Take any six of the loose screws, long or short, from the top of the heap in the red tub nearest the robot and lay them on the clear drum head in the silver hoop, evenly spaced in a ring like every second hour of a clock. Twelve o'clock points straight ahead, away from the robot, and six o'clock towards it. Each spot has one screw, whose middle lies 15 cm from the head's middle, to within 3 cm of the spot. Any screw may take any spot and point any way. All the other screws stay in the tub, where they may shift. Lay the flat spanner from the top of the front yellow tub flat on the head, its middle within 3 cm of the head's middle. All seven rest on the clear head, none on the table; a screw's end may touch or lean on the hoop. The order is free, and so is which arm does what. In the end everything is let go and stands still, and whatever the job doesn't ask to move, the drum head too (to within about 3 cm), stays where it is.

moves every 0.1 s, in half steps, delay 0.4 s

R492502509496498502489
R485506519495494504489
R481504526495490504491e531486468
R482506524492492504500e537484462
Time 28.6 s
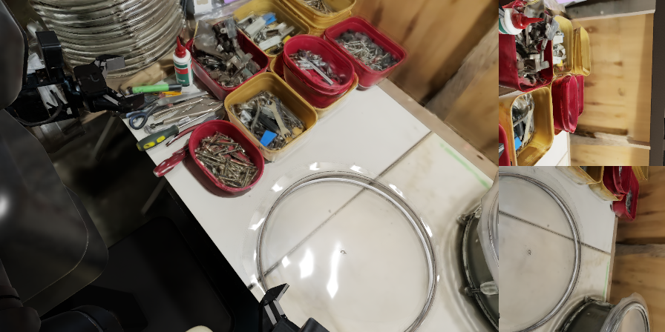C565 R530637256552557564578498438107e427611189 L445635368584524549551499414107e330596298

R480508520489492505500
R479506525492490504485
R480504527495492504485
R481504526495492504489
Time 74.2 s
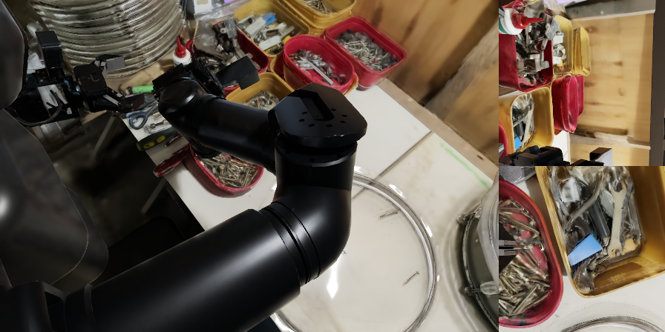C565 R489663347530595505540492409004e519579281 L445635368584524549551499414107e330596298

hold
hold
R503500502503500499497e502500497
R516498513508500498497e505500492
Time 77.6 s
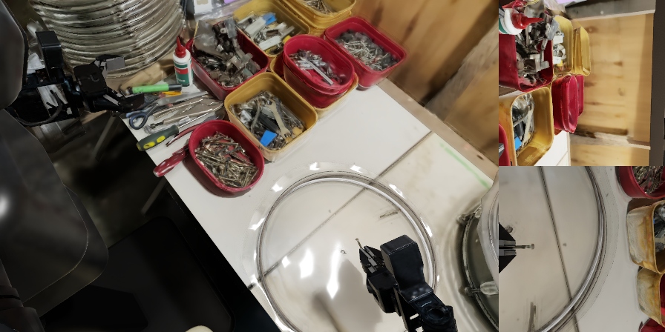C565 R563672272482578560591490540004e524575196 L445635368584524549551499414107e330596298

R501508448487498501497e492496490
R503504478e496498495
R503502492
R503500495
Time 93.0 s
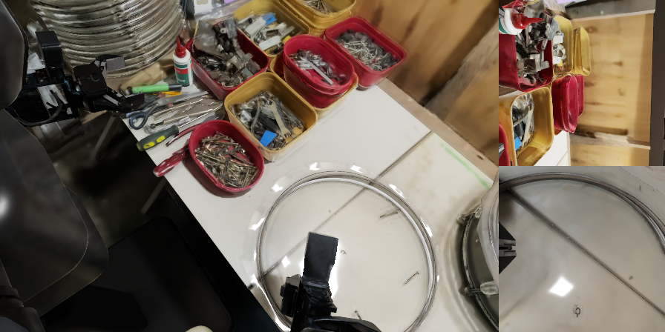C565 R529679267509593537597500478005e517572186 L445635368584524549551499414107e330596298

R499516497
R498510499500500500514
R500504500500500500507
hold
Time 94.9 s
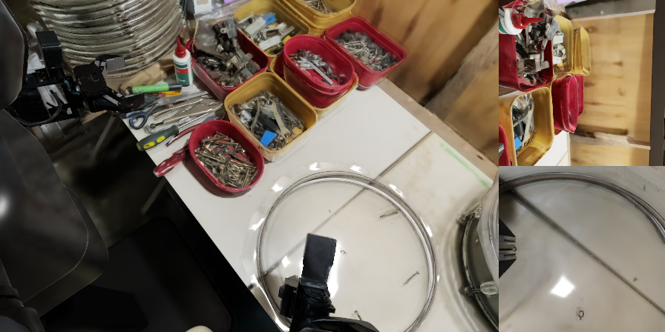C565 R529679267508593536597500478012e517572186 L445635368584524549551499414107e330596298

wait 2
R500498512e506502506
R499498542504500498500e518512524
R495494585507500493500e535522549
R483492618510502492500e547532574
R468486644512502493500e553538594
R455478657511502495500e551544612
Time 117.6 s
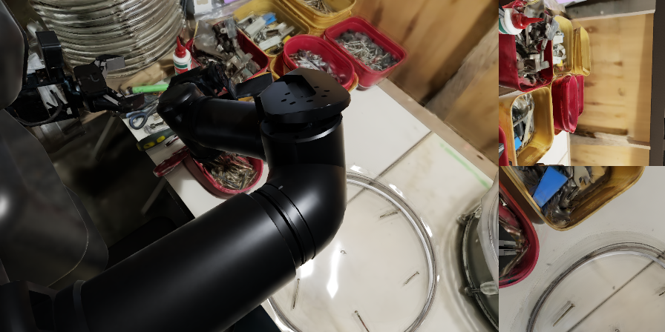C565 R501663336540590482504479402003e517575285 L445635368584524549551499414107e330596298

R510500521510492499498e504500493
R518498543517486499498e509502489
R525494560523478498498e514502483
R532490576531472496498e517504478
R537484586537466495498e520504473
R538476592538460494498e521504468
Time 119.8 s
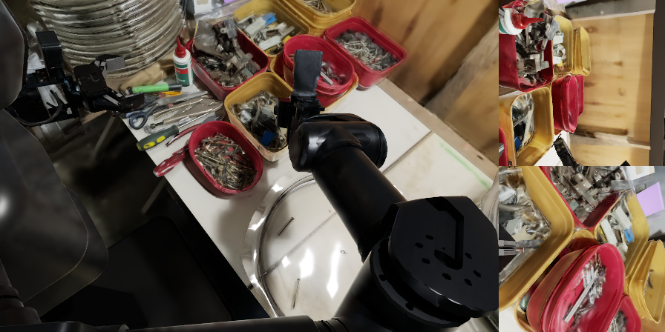C565 R527657363497570571600505499003e533577250 L445635368584524549551499414107e330596298

R565532397471498497498e502500468
R550524416478500497498e500502474
R536516438484502499498e500500481
R519510460490502501498e500500488
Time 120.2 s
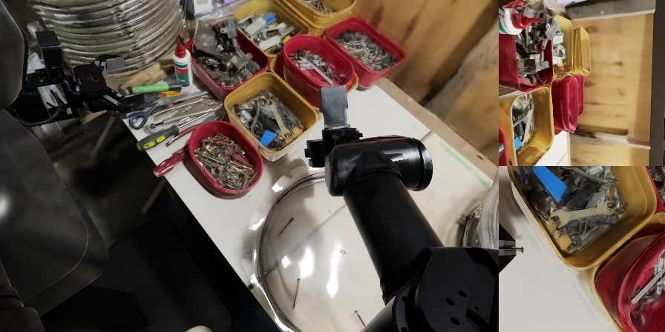C565 R543668339494586551599499512003e535577241 L445635368584524549551499414107e330596298

R507504486e501500496
hold
hold
hold
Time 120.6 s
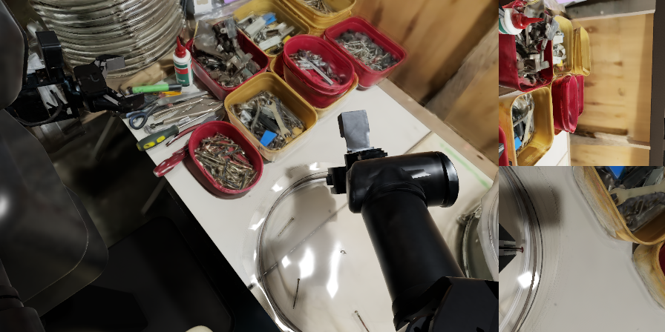C565 R553673322496593538599500512003e535577237 L445635368584524549551499414107e330596298

hold
R498512499
R498524499
R497534498
R496528499
R496528499
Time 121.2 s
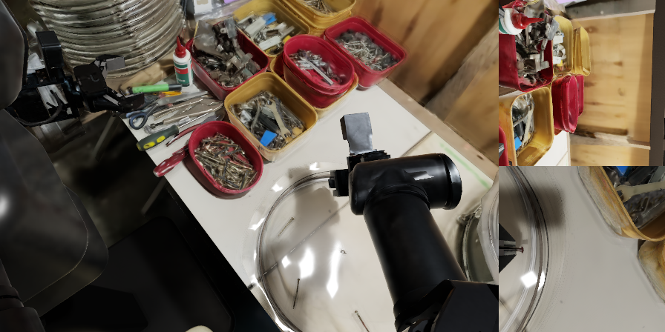C565 R553673322496593537599500512003e535577236 L445635368584524549551499414107e330596298

R497528501
R497532498
R497528498
R497524498
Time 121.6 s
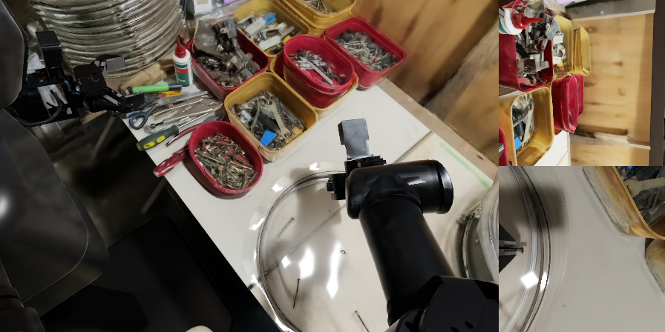C565 R553678322496593537599500512003e534579237 L445635368584524549551499414107e330596298

R497514498500498500514
R496506499500498500509
R497502501500500500506
hold
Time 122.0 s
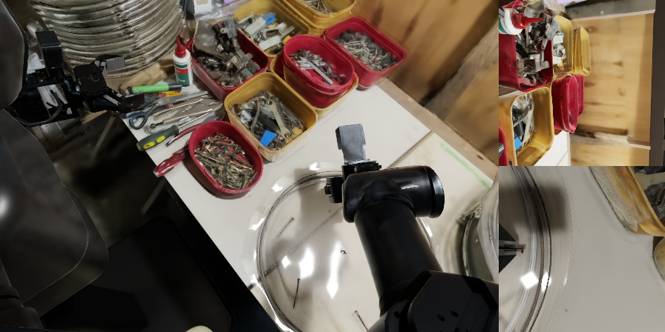C565 R553683322496593537599500512003e534582239 L445635368584524549551499414107e330596298

hold
hold
hold
hold
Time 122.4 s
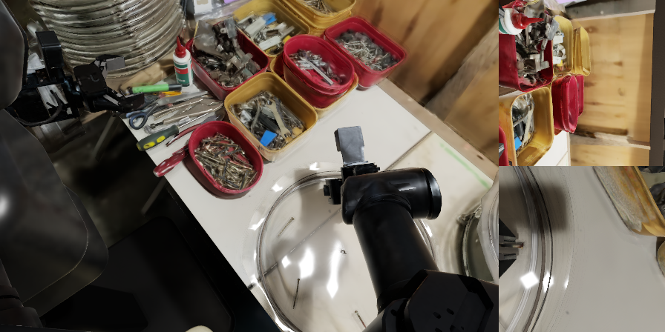C565 R553684322496593537599499513012e533583239 L445635368584524549551499414107e330596298

R500488500499500502509
R500476500499500502509
R503466502501500498507
R503464502
R504464501
R506472502
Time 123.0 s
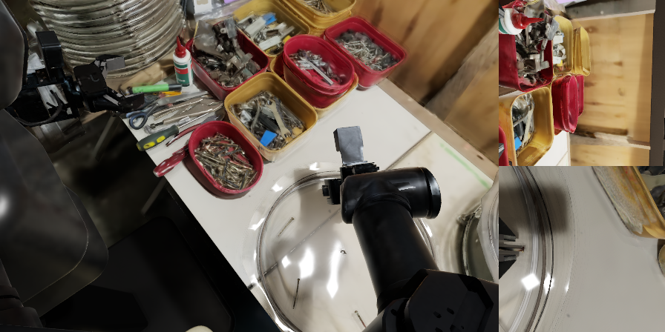C565 R552683322495593537599501513016e534582239 L445635368584524549551499414107e330596298

R506472502500500500517
R503470502500500500517
R505464503501500498512
R504464501
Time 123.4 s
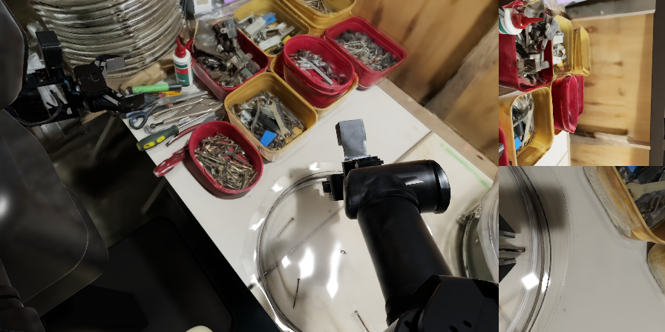C565 R552677322495593537599500513020e534579237 L445635368584524549551499414107e330596298

R504464501
R506472502
R505484503
R504494501
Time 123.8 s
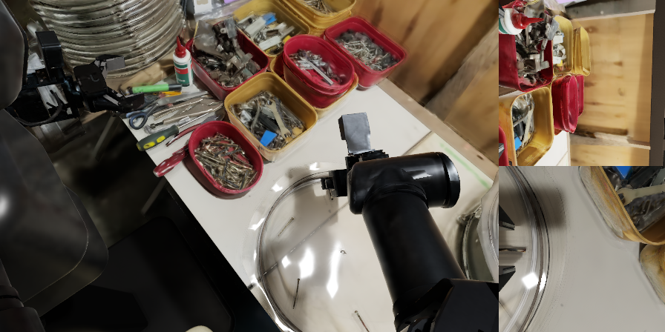C565 R552672322495593537599500513037e535576236 L445635368584524549551499414107e330596298

hold
hold
hold
hold
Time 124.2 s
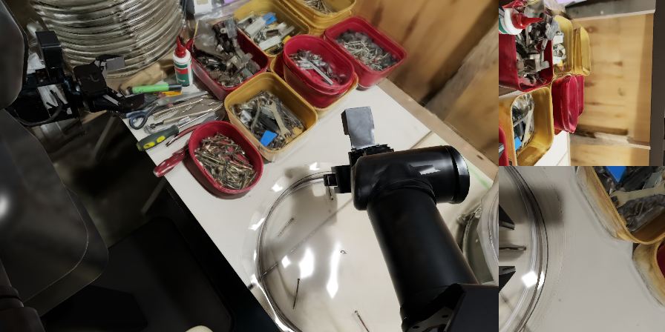C565 R552668322496593537599500513037e535574236 L445635368584524549551499414107e330596298

R490496527503496499500e499508516
R457494591507482500500e493528555
R408490662515468503500e479554601
R367486695521466509500e463572622
R357488674518472512500e454572611
R391494615512484510500e461552575
R444500549506494506500e479526532
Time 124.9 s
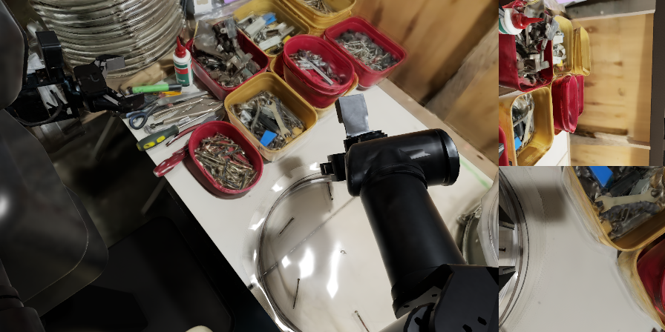C565 R548666333494592540598498521037e534577242 L445635368584524549551499414107e330596298

R487502508
hold
hold
hold
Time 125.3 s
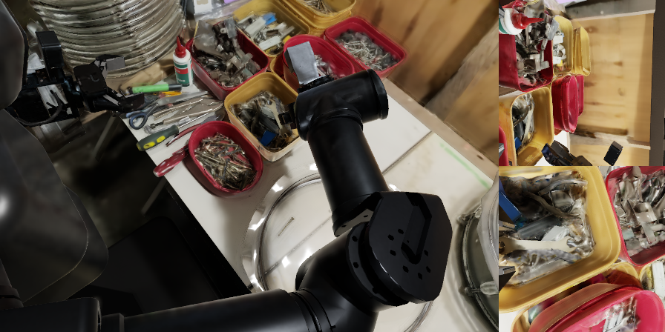C565 R527664362482586547593499537037e528588260 L445635368584524549551499414107e330596298

hold
R497512505
R494522513
R489528517502500501500
R488528514
R493520507
R495520508
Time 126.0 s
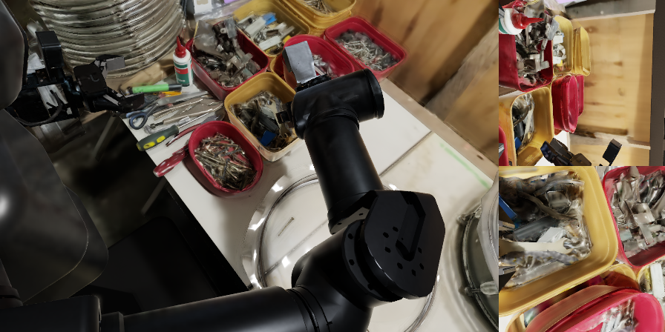C565 R526665363482586548593499536037e527589261 L445635368584524549551499414107e330596298

R495522511503498499500
R491526511
R492524509
R492522509
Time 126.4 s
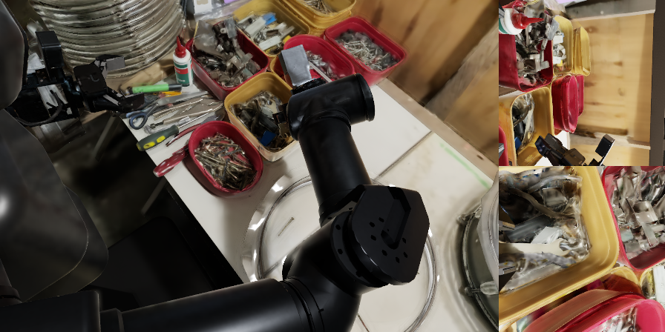C565 R525669366481586548593500536037e525592264 L445635368584524549551499414107e330596298

R493520507
R494518506
R494516506
R494512506
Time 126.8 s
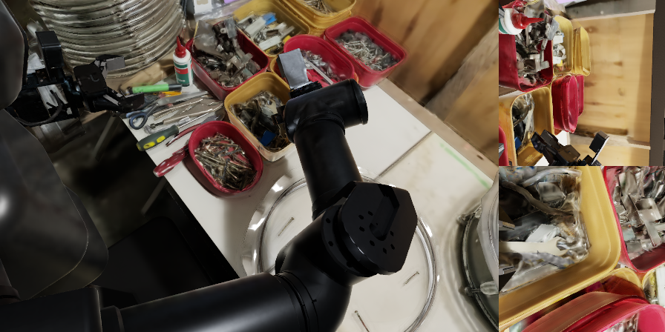C565 R524673368481585549593499537037e523594266 L445635368584524549551499414107e330596298

R495512504
R498512503
R497514501
R497512501
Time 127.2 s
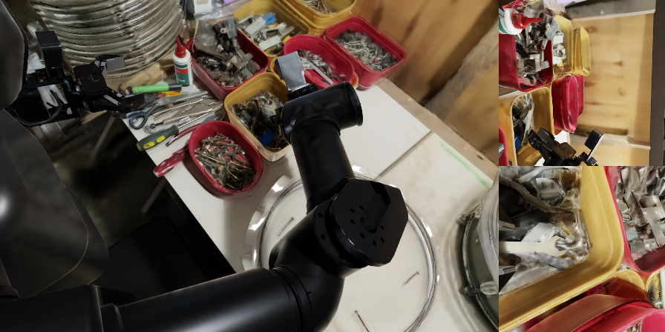C565 R523676369481585549593499537037e521595267 L445635368584524549551499414107e330596298

R497512501
R499512502
R497512501
R497508501
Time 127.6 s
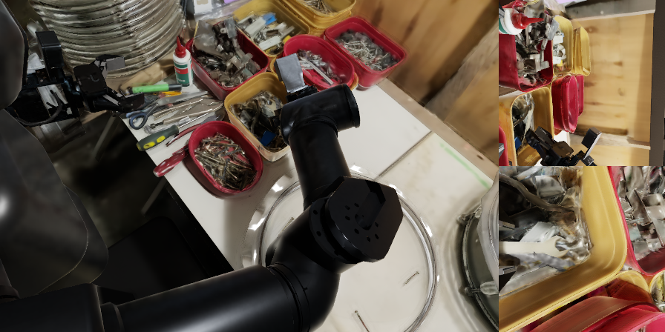C565 R523678369481585549593499537037e520596268 L445635368584524549551499414107e330596298

R497508501
R499510502
R497512501
R497512501
